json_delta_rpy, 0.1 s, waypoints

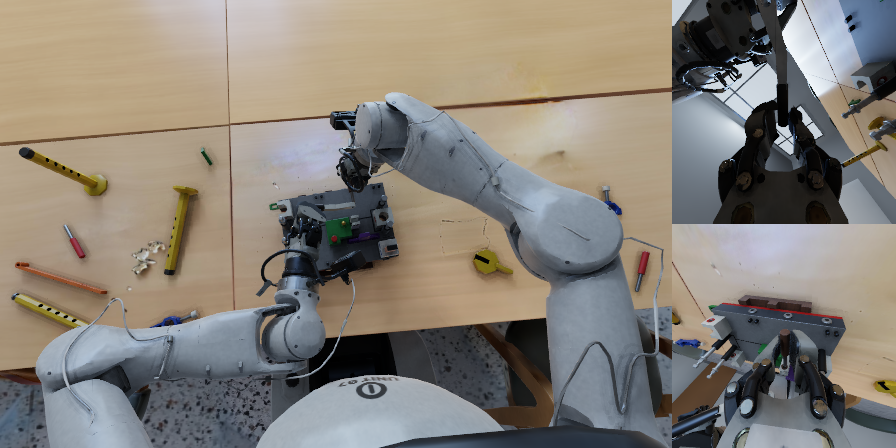R 508 -25 123, -2 25 -97, 9 -96 -25, 12. L 414 76 230, 95 -15 -26, -13 59 -80, 14. Camera 238 32 909, 20 -2 -98, -9 -100 0

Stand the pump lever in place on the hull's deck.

{"right": {"position": {"x": -7.4, "y": 1.1, "z": -9.3}, "rotation": {"roll": 0.1, "pitch": 0.4, "yaw": 0.0}, "grip": 0.00}, "left": {"position": {"x": -10.1, "y": -4.5, "z": -3.0}, "rotation": {"roll": 1.0, "pitch": -0.3, "yaw": -0.8}, "grip": 0.00}}
